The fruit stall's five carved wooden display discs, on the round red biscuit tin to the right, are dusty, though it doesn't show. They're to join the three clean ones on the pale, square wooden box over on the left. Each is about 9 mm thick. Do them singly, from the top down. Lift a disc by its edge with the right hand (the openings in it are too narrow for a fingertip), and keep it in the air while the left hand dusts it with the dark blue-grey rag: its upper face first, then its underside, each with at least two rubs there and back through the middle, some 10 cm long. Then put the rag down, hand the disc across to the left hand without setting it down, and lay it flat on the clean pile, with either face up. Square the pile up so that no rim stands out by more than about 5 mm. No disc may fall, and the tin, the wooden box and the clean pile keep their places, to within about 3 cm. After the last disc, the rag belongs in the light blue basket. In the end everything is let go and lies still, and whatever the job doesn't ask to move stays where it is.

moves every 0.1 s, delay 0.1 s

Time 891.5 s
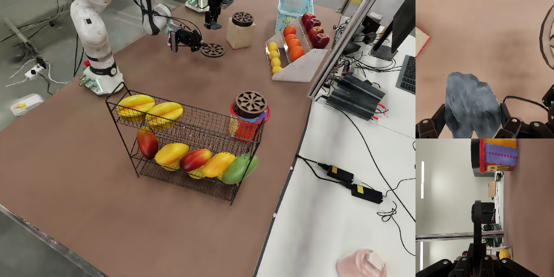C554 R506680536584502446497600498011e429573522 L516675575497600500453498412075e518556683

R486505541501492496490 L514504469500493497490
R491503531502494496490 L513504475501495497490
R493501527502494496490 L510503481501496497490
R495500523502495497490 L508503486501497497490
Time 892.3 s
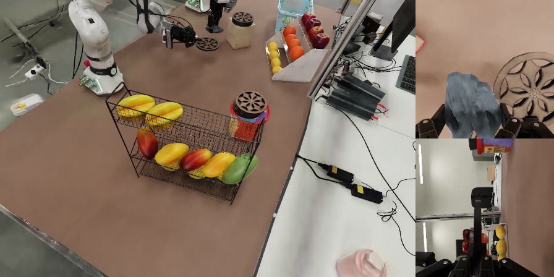C554 R500683551589501455498600498011e427576527 L519676568498600500457499409075e520559678

R498498514501497497490 L504501494
R498498513501497497490 L502501497
R498498513501497497490
R499497512501498497490
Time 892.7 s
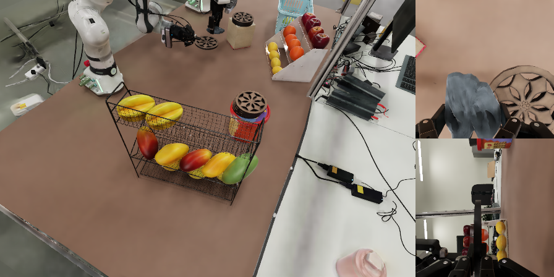C554 R499683554590501457498600498011e427577528 L520676566500600500459500409075e520560676

R500497510501498497490
R501497507
R501497505
R502497504
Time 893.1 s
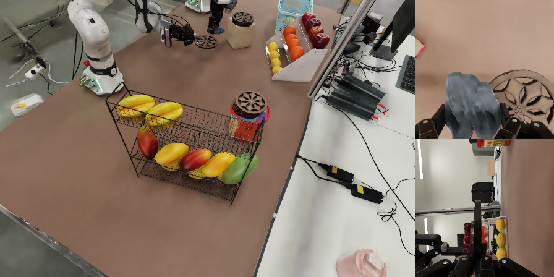C554 R498683556591501458498600498011e427577529 L520676566500600500459500409075e520560676

R502497504
R502497504
R501498503
R501499502
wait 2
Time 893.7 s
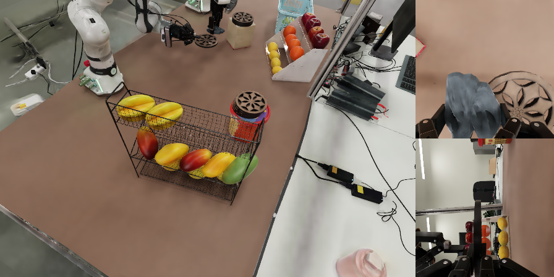C554 R498682557591499459500600499011e426577530 L520676566500600500459500409075e520560676

hold
hold
hold
hold
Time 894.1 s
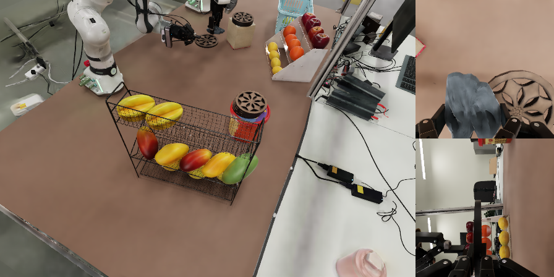C554 R499682557591499459501600499011e426578530 L520676566500600500459500409075e520560676

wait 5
L498516502
L497530502
L497538501
L492533483
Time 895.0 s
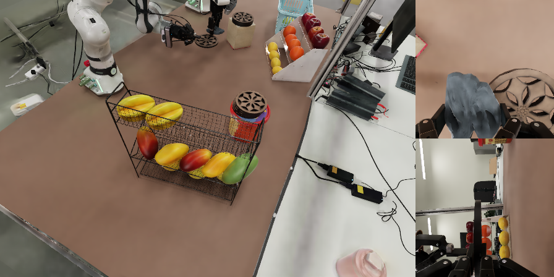C554 R499682557591499459501600499011e426578530 L519680569500600502458502409075e521561675

L487523466
L482513451
L479509442
L479509439
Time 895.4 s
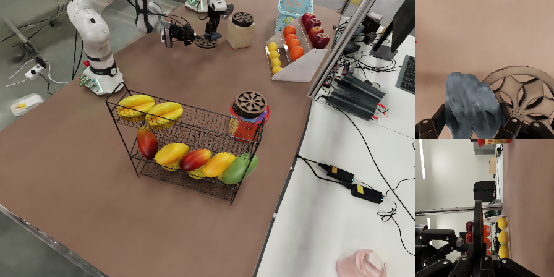C554 R499683557591499459500600499011e426578530 L515683562500600500458500409075e521565670

L481509439
L483510439
L483510439
L482511439
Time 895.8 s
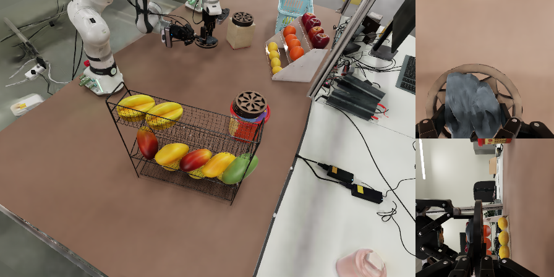C554 R499683557591499459500600499011e426578530 L509683549500600500457500410075e520573661

L485511448
L497511475
L510511501
L520510522
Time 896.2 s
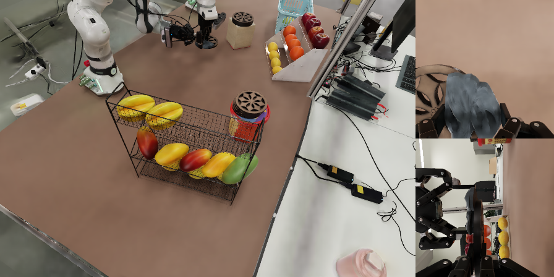C554 R499683557591499459500600499011e426578530 L505684540499600500457499410075e518579656

L526509535
L527509545
L525508551
L522508554
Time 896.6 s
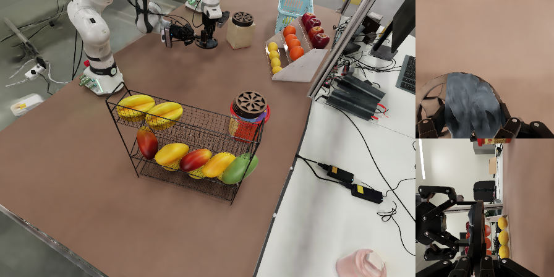C554 R498683557591499459500600499011e426578530 L512684549501600501459501409075e520574661

R500498499 L519507556
R500498499 L518507556
R500498499 L513507546
R500498499 L501506518
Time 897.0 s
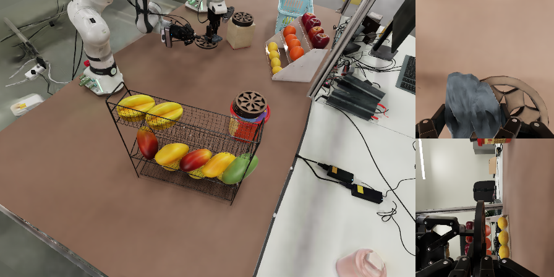C554 R498683557591499459500600499011e426578530 L519684562502600501460502409075e521566668

R500498499 L488506492
L478507469498502502490
L474508456498501502490
L473509446
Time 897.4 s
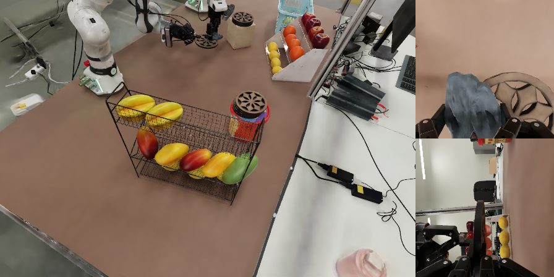C554 R499682557591499459501600500011e426577530 L516683561502600500458500409075e520566669

R499502498 L476510442
R500503499 L478511440
R500503499 L480512439
R500503500 L482512439
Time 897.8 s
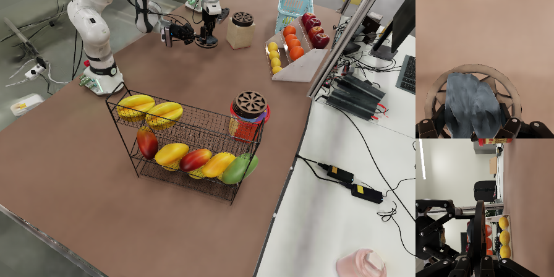C554 R498682557591499459501600499011e426577530 L509683550500600499457500410075e519572662

R500502500 L485512448
R501502500 L497511475
R501502500 L509511501
L520511521
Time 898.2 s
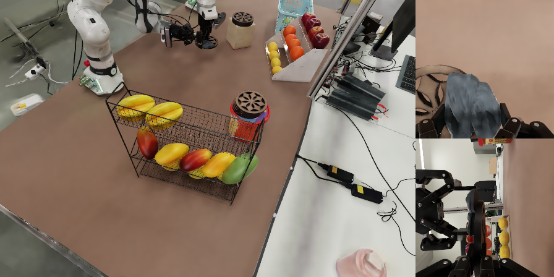C554 R498682556591499459500600499011e426577530 L505683540500600500457500410075e518579656

L524510535
L526509544
L525507550
L522507553
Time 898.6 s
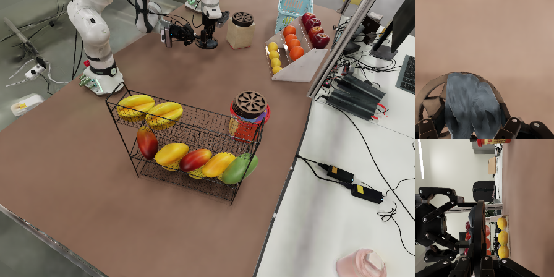C554 R498683556591500459500600499011e426577530 L512684549502600501459501409075e520574661

L520506555
L518506556
L513507547
L500507519
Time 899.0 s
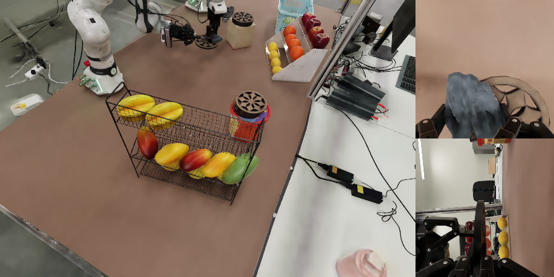C554 R499682556591500459500600499011e426577530 L519684562502600501459502409075e521566668

L488507492
L478507470499501503490
L473508456499501503490
L472509446
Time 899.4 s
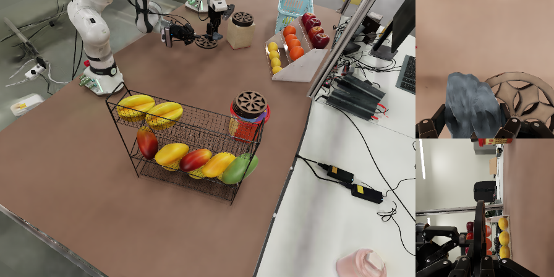C554 R499682556591499458501600499011e426577530 L516683561502600500458501409075e520566669

R499503501 L474511442
R499503501 L477512440
R499503501 L480512439
R499503501 L481512439
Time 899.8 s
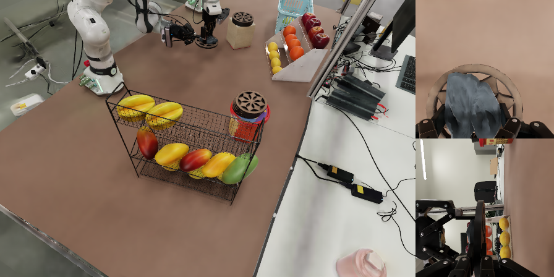C554 R499682556591499458501600499011e426577530 L509683549500600500457500410075e519573661

R499502501 L483512448
R500502501521500491490 L489498461
R500502501541500482490 L496484473
R499502501558500475490 L501470480
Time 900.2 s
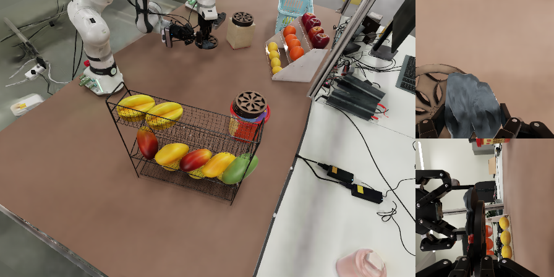C554 R499682556591499458505600508011e426577530 L504682539499600500457500410075e517580654

R499503500565500471490 L502460483
R499503499549500479490 L501470486
R499503498550500478490 L499470489
R500503497556500475490 L497470491
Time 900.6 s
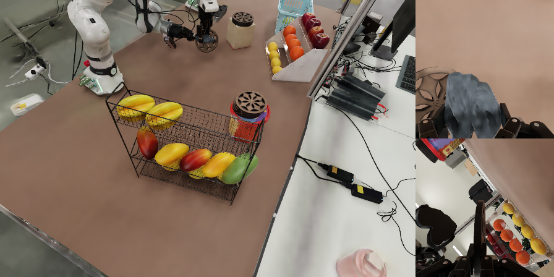C554 R499682557591499458529573562011e427578530 L505670536501600500458500409075e516580654

R500502498565500471490 L497474493
R500502498569500469490 L497478494
R499502498571500468490 L497490494
R499502498571500468490 L497500495
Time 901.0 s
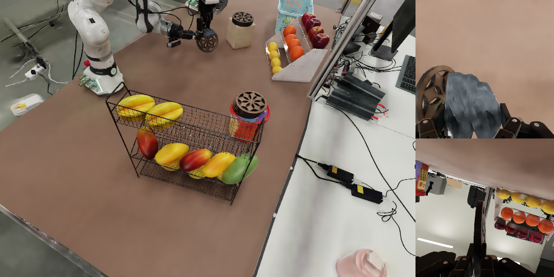C554 R499682558591500458541511590011e427578529 L505662535502600500458501409075e515580654

R499502498572500468490 L497514496
R499501498572500467490 L497523497
R499501497567500469490 L498531498
R499501497559500473490 L499534498
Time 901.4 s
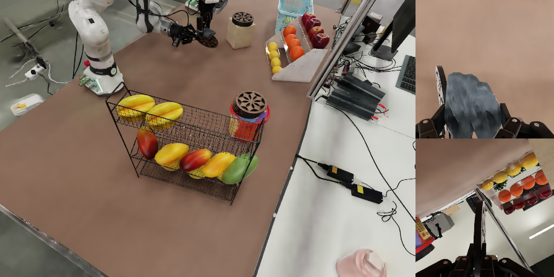C554 R499682558591500458533438571011e428578529 L505664536502600501458502409075e515580654

R499501497550500478490 L500533497
R499501497536500484490 L501527495498499502490
R499501497530500486490 L502523494497499502490
R499501497527500488490 L502520493497499502490
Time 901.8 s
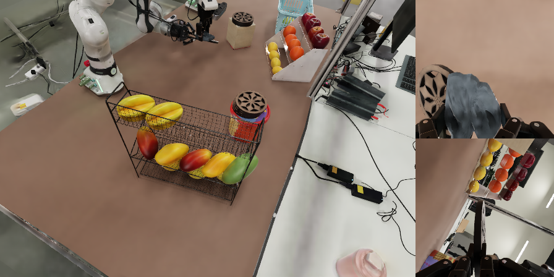C554 R499682558591501459518410539011e429578528 L504671537501600502458503409075e515581654

R499501497526500488490 L501519493497499501490
R499501497524500489490 L501519493
R499501497523500489490 L501520493
R498501498523500490490 L501520493
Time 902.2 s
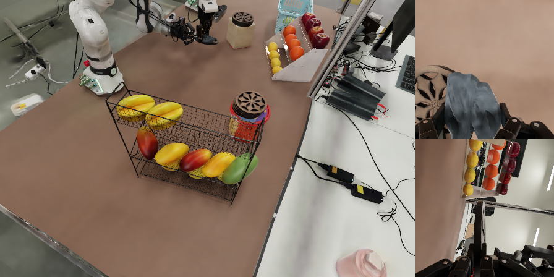C554 R499682558591500459508402517011e429578528 L504674537501600502457502410075e516581654

R498501498519500492490 L502518492
R498501498513500494490 L502515492
R499501497507500497490 L502512492
R499501497504500498490 L501511492
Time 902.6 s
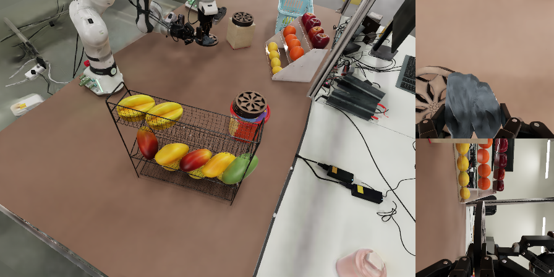C554 R499682558591501459502400503011e430579528 L504676538501600502457502410075e516581653

R499501497503500499490 L501510492
R499501497 L501510492
R499501497 L501509493
R499501498 L501507495
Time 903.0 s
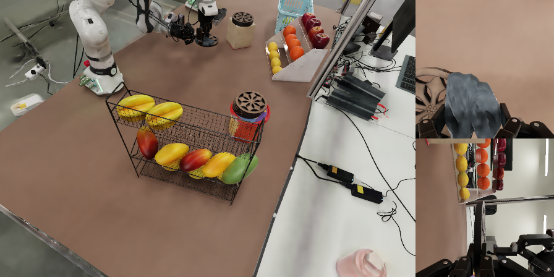C554 R499682558591501458501400501011e430579527 L505677536501600500458500409075e516582653

R499501498 L500504497
hold
L500498499
L500497499
